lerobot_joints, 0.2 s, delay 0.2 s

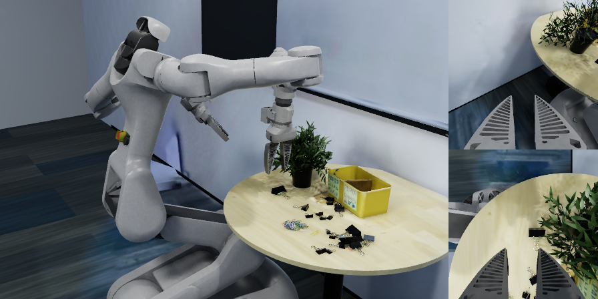R joints 29 -33 -101 -117 50 -70 43, 270 -27 122, -1 10 -100, 99 12 0, 60. L joints 103 42 -43 -135 -22 71 -47, 277 394 112, 59 -26 -76, -40 -92 0, 40. Base. Camera -646 -1495 819, 41 84 -34, 90 -44 0
{"right_j1.pos": 28.6, "right_j2.pos": -32.9, "right_j3.pos": -101.3, "right_j4.pos": -116.7, "right_j5.pos": 50.2, "right_j6.pos": -69.8, "right_j7.pos": 43.0, "right_grip.pos": 50, "left_j1.pos": 102.6, "left_j2.pos": 42.4, "left_j3.pos": -43.3, "left_j4.pos": -135.1, "left_j5.pos": -22.2, "left_j6.pos": 70.6, "left_j7.pos": -47.1, "left_grip.pos": 33, "forward.pos": 0.0, "left.pos": 0.0, "turn_left.pos": 0.0}

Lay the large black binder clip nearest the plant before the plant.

{"right_j1.pos": 28.0, "right_j2.pos": -31.7, "right_j3.pos": -101.4, "right_j4.pos": -115.0, "right_j5.pos": 49.8, "right_j6.pos": -69.7, "right_j7.pos": 42.5, "right_grip.pos": 51, "left_j1.pos": 102.6, "left_j2.pos": 42.4, "left_j3.pos": -43.3, "left_j4.pos": -135.1, "left_j5.pos": -22.2, "left_j6.pos": 70.6, "left_j7.pos": -47.1, "left_grip.pos": 34, "forward.pos": 1.2, "left.pos": -1.0, "turn_left.pos": 0.1}
